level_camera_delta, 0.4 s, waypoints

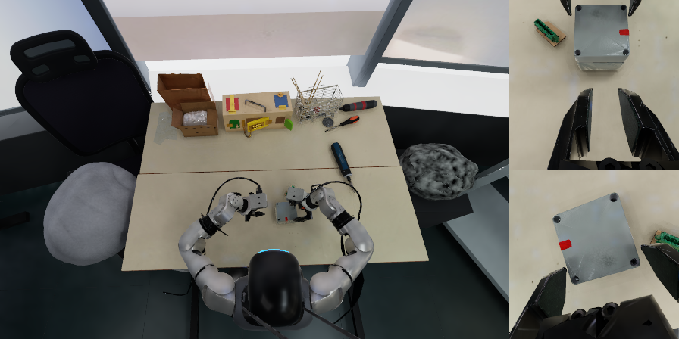R 146 968 267, -50 87 -3, -5 0 100, 78. L 24 941 256, 67 74 4, 7 -1 -100, 24. Camera 1040, -1 91 41, 100 1 0

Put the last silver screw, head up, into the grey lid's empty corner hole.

R513463500499499501501 L500500500500500500501
